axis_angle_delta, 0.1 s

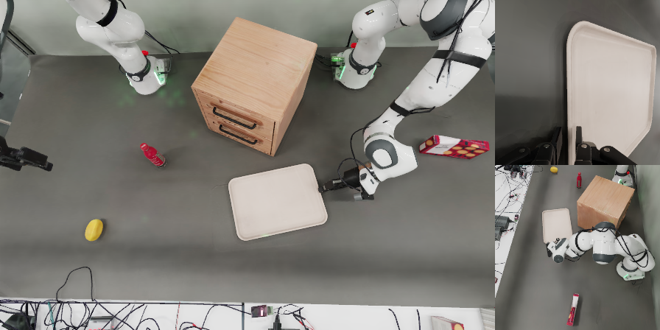R 578 -207 21, 16 -73 -67, 15 -65 74, 20. Camera 834 -478 1046, -34 -4 -94, -1 100 -4

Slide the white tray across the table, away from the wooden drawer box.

position: 0.2 -0.7 -0.1; rotation: 0.30 -0.69 0.66 0.2; gripper: 2.0
